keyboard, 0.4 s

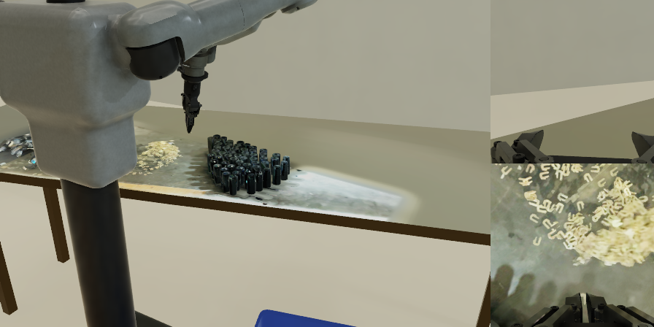R -178 477 1339, -14 98 15, -35 -19 92, 8. L -475 343 1516, 65 27 71, 73 1 -68, 89. Camera 569, 0 40 91, 100 0 0

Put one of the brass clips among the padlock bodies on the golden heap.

R> a68 f26 w58 i2 e5 j2 x8
